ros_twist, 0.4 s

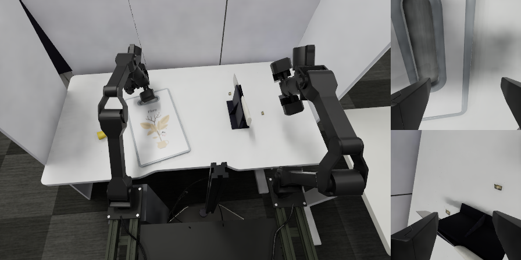R 323 -305 229, 58 -2 -81, -79 -27 -56, 50. L 516 217 47, 21 -19 -96, 95 26 16, 65. Camera -163 26 840, 48 -2 -88, -7 -100 -2

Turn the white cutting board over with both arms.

right_twist: {linear: {x: 0.000, y: 0.000, z: 0.000}, angular: {x: 0.00, y: 0.00, z: 0.00}}
right_gripper: {position: 0.050}
left_twist: {linear: {x: -0.001, y: -0.001, z: -0.048}, angular: {x: 0.02, y: 0.01, z: 0.01}}
left_gripper: {position: 0.065}
